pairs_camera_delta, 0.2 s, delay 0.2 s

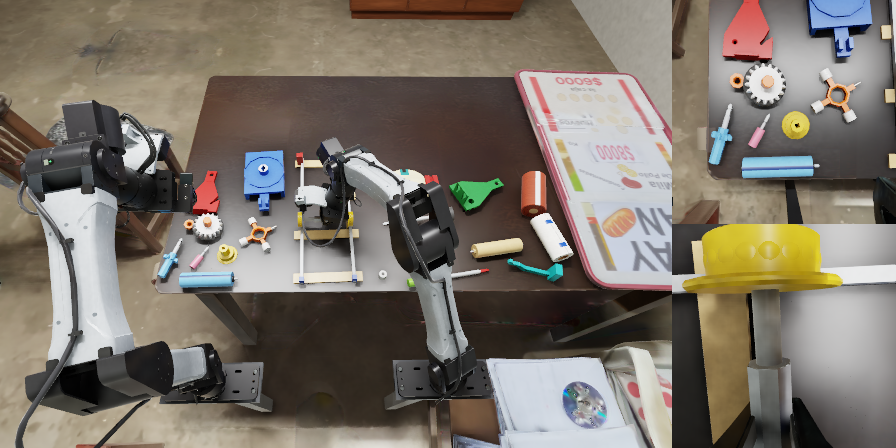R -28 -13 941, -31 51 80, -4 -85 52, 16. L -315 -48 648, -2 6 100, 100 -2 2, 98. Camera 843, 2 -51 -86

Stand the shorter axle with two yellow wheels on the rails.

R: position x=+2 y=+5 z=+0 rotation rx=-0.1 ry=+0.1 rz=-0.5 grip=-16 | L: position x=+0 y=+0 z=+0
